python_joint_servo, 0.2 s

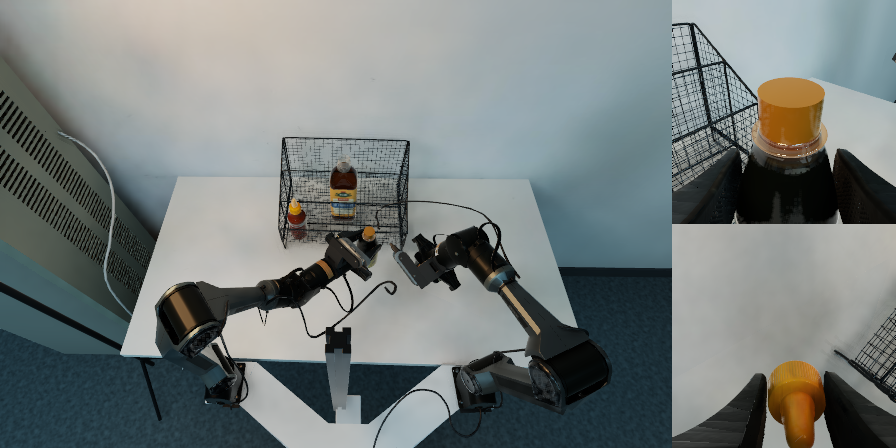R joints 21 71 -53 4 59 -106, 232 -180 169, 23 16 -96, 76 59 28, 30. L joints -51 90 -37 -3 -40 -1, 284 -45 211, 66 -74 -16, -75 -66 0, 49. Camera -166 18 1010, 53 2 -85, 2 -100 -1
right.servo_j([0.367, 1.232, -0.921, 0.063, 1.029, -1.856])
right.gripper.move(0.030)
left.servo_j([-0.894, 1.567, -0.648, -0.056, -0.706, -0.012])
left.gripper.move(0.049)

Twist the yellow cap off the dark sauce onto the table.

right.servo_j([0.389, 1.396, -0.951, 0.042, 0.999, -1.858])
right.gripper.move(0.000)
left.servo_j([-0.848, 1.461, -0.750, -0.350, -0.532, 0.207])
left.gripper.move(0.005)
